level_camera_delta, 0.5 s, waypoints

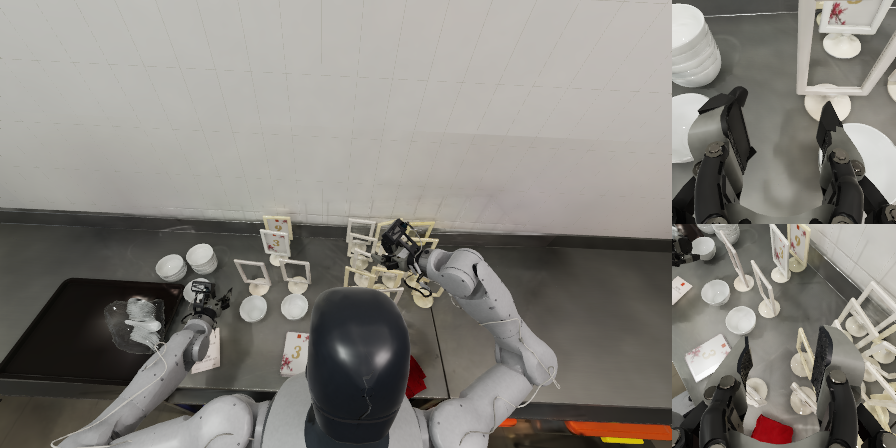R 149 683 484, -70 46 55, 62 0 78, 51. L -397 990 504, 8 33 94, 100 0 -9, 51. Camera 1157, 3 76 65, 100 -3 0

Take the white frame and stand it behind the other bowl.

R500500500499501500502 L521499508502504495501
